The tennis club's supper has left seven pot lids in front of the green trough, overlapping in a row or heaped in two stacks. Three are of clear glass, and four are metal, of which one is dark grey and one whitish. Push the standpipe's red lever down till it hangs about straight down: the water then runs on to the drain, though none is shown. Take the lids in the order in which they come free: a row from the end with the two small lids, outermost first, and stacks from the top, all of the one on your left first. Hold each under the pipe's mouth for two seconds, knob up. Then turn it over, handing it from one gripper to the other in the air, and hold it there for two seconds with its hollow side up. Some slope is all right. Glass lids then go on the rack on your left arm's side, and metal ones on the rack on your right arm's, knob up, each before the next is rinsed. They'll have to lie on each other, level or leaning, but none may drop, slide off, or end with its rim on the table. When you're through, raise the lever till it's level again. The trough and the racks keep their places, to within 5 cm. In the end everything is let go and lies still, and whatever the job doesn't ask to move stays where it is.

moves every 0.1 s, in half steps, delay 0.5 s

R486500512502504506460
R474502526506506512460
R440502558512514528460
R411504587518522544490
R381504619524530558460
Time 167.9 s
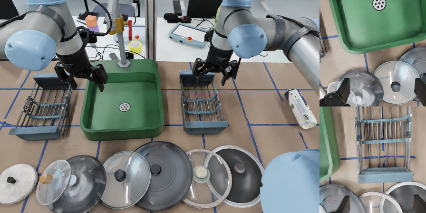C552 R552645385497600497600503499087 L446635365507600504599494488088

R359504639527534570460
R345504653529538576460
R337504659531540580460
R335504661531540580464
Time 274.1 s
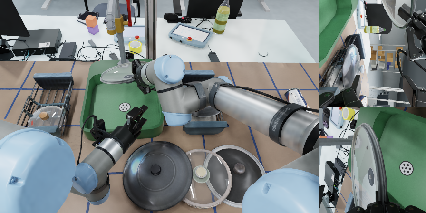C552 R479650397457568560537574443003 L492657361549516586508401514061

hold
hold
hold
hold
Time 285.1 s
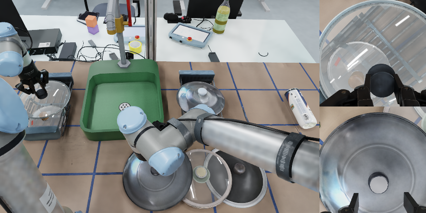C552 R500692325518598502567490426065 L370685404499600500561501579033

L500508500
L500506498
L500504498
hold
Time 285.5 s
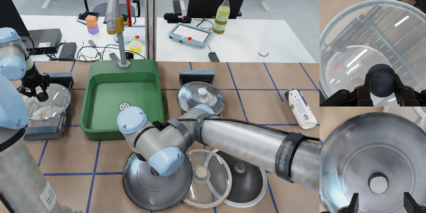C552 R500693325518598502567489426065 L369690404499600499561502579033

hold
hold
hold
hold
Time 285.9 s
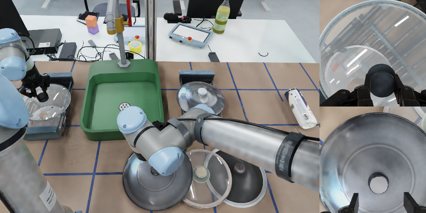C552 R500693325518598502567489426065 L369691404499600499561502579033

R502514500 L500500500500500500529
R506530502 L500498500500500500529
R512556502 L500498500500500500529
R516580502 L500498500500500500529
R518584502 L500484500500500500524
R516582502 L500468502500500500509
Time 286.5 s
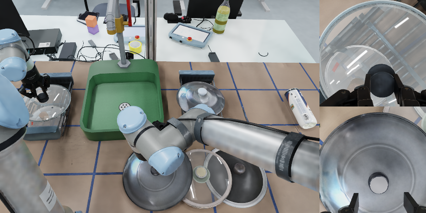C552 R500692325518598502567489426065 L369691404499600499561502579033

R514562500498500500460 L500434502
R510542500500500500460 L500404502
R506522500500500500460 L500402502
R502508498 L500406500
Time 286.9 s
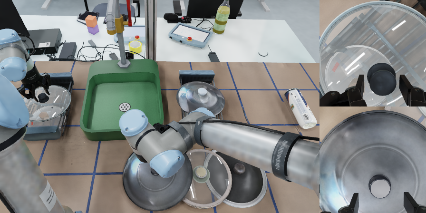C552 R501698326517598502567490426065 L369691404499600499561502579057

R502504498500500500460 L500432500
R502502498498500500463 L500456500
R502502498498500500463 L500474500
R502502498498500500463 L500486500
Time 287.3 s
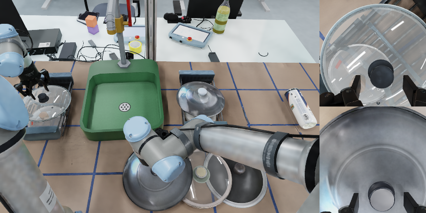C552 R502705326517598502567490426058 L369685404499600498561502579061

L500492500
hold
hold
L500504500
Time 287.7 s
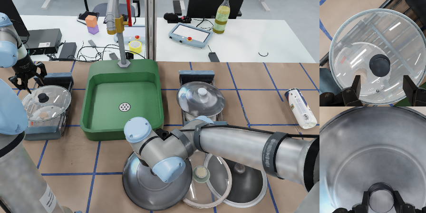C552 R503706326517599502567490426037 L369676404499600499561502579061

L500504500
L500504500
L500504500
L500504500
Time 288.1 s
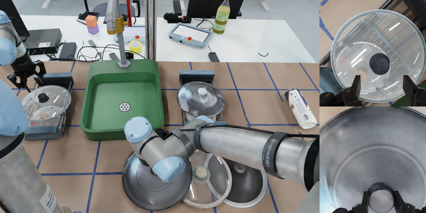C552 R503706326517599502567490426037 L369674404499600499561502579061

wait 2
R502484498
R502466498
R494420508
R486380518502500504490
R468350546502500510490
R451332570504500516490
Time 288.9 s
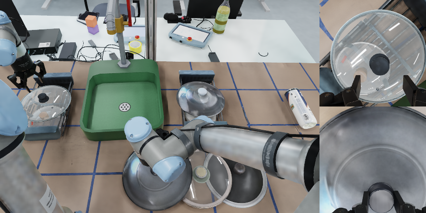C552 R503706326517599502567490426037 L369675404499600499561502579061

R439346612504498524490
R429364643506498528490
R427392673506498530490
R426418693506498530490
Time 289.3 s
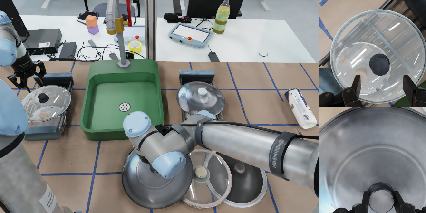C552 R502698327517599501567490426037 L369675404499600499561502579061

R428438707506498530490
R430452715506498530490
R432462719506498530490
R434470723506498530490
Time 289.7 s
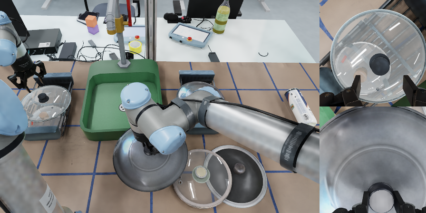C552 R495680339508600503567497426037 L369675404499600499561502579061

R434474723506498530490
R434478725506498530490
R436480716504498528490
R440482708504498528490
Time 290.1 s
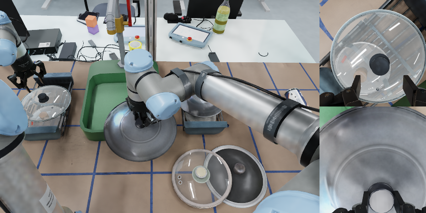C552 R486671362495600505568507427037 L369675404499600499561502579061

R451486670504498522490
R461490636502500518490
R475494590502500512490
R486498554500500508490
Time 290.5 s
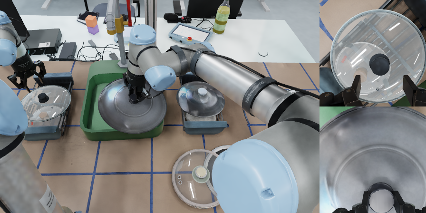C552 R478667389483598508567517427037 L369675404499600499561502579061

R492500530
R496502514
R498502508
R498502504
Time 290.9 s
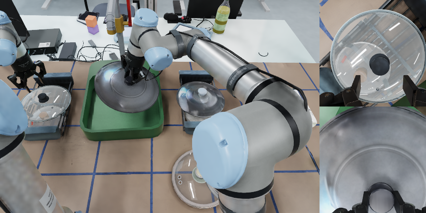C552 R472665411473596509565525428037 L369675404499600499561502579061

hold
hold
hold
hold
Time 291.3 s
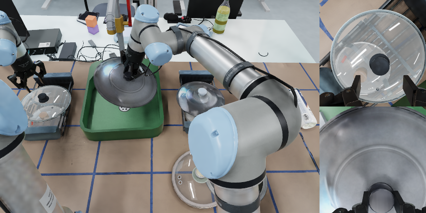C552 R470665416471595509564527428037 L369675404499600499561502579061

hold
hold
hold
hold
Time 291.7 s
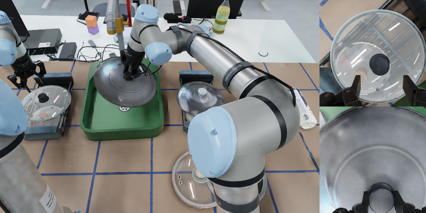C552 R470665416470595509564527428037 L369675404499600499561502579061

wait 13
L514490496498494500485
L526480494496488500485
R500496488508502504490 L562452484490474500485
R498490474516502510490 L592426479484460500490
R496482450530504520490 L626400471480446500500
R495474428542506530490 L648382465476434500500
R493466412550508536490 L664370461474428500500
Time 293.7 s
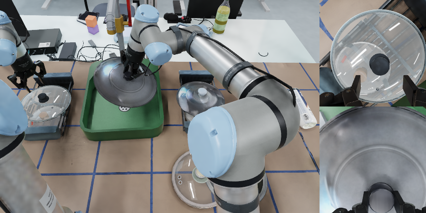C552 R470665416470595509564527428037 L370675404499600498561502580061

R493462400556508542490 L672364457472424500500
R493458392560510544490 L678360455472422500500
R493458388562510544490 L680358455470422500500
R495456388562510544490 L680358455470420500500
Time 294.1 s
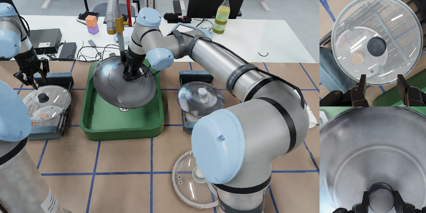C552 R470664414467593515562534429037 L380667401500600493548507587046

R495456386564510545490 L680358455470420500500
R495454386564510547490 L680360455470420500500
R497454386564510547490 L682360455470420500500
R497454386562510546490 L682360455470420500500
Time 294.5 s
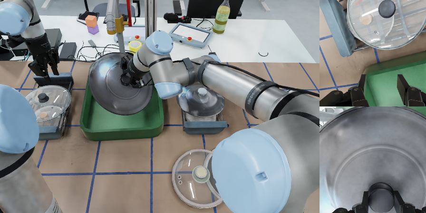C552 R469659403454581536552558438037 L400652397504598482519517597046

R497454386562510546490 L682362457470420500500
R499462400554508540490 L672378457472426500500
R499468414546506534490 L664396455474432500500
R500480438532504522490 L634450455480448500500
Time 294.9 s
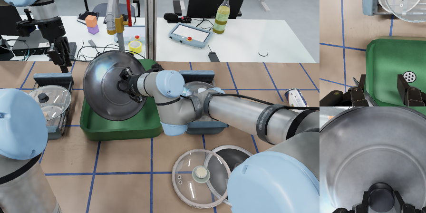C552 R468654390442558557537581455037 L421634392512595473487529595046

R500490460520502514490 L608498455486462500500
R502498478510502508490 L576534459490478500500
R500502490 L554554462496488500500
R500504496 L534546472498494500460
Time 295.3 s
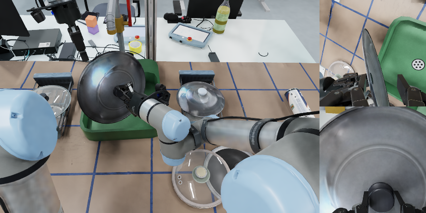C552 R467648377437530571519595476037 L443618387522592467458540582046

R500506498 L518530482498498500460
R500506500 L510516490500498500460
R500504500 L504506496
L502502498500500500466
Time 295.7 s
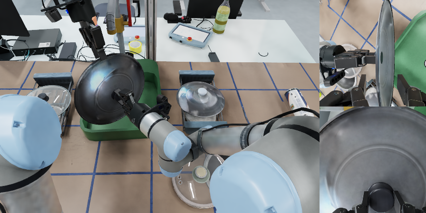C552 R467646371436517575511599487037 L457615382528589465444545570046

L502500500500500500480
L502500500500500500493
L502500498500500500494
hold
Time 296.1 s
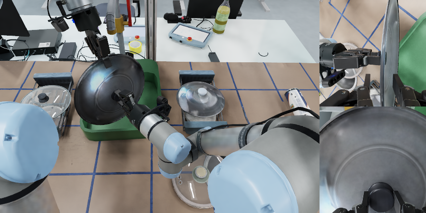C552 R467646371436516575510599487037 L460620379529589465443545568027

hold
hold
hold
hold
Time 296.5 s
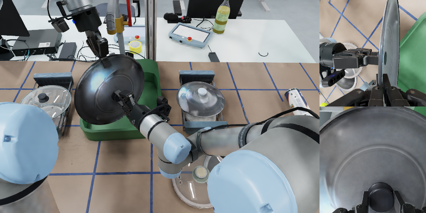C552 R467646371436516575510599487037 L460620379529589465443545568003

R500498500500500500528
R500498500500500500528
R500498500500500500528
R500498500500500500528
R510494490500500500522
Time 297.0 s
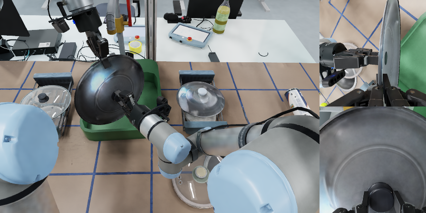C552 R467647371436517575510599487037 L460620379529589465443545568003

R520492478500500500508
R544486460
R566484447
R572484459 L498506502506504504497
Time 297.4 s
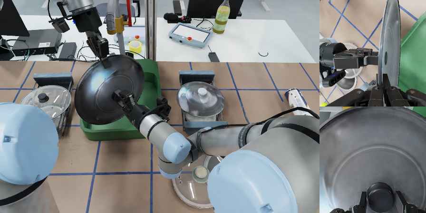C552 R467647371436517575510599486050 L460620379529589465443545568003

R570488477 L498514504512508510497
R552492490 L496530508530520522497
R534494498 L494544510546530532497
R520496500 L494558514564540541497
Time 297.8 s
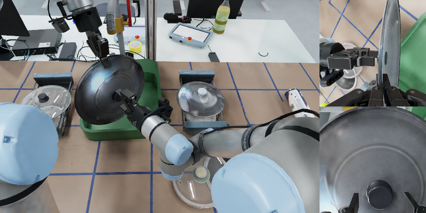C552 R469646369436517575511598486065 L460620379529589465443545568003

R510496500 L492566516576546547497
R506498500 L492570518584550547497
L494570518588550545497
L494568518588548539497
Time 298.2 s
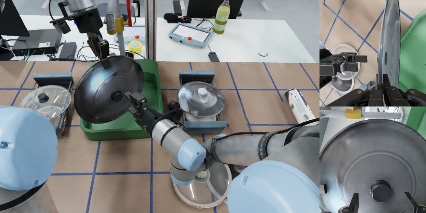C552 R477645365436517575511598486065 L460622379524592469444539573003

L496564516586546533497
L496560514584544527497
L496556512582542523497
L496552510578540519497
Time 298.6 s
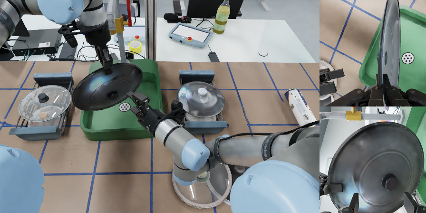C552 R479644365436517575511598486065 L459630381504600495454506589003

L498548508576538515497
L498546508572538511497
L498544506570536509497
L498542506568534505497
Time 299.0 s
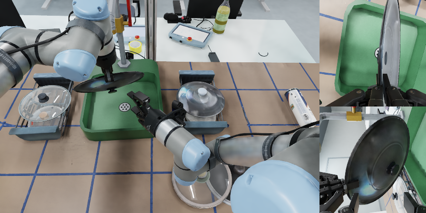C552 R479644365436517575510599486065 L459638383492595531474468591003

L498540506566534503497
L498536504558530500497
L498530502550526500497
L498520500536518500497
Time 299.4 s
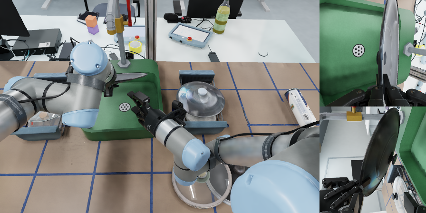C552 R479644365436517575510599486065 L459645385494580560491440579003

L498512500522512500497
L500508500512506500497
L500504500506502500497
hold
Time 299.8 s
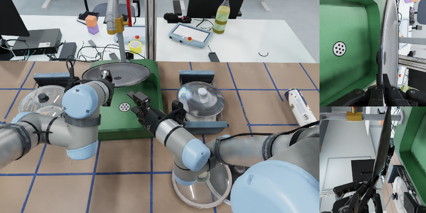C552 R479644365436517575510599486065 L458650386503561579502421561003

hold
hold
hold
hold
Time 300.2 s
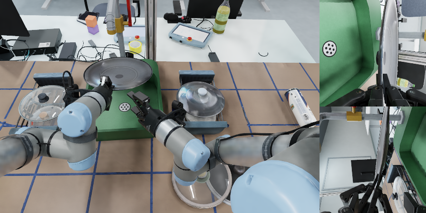C552 R479644365436517575510599486065 L458652386509551586505414551003

hold
hold
hold
hold
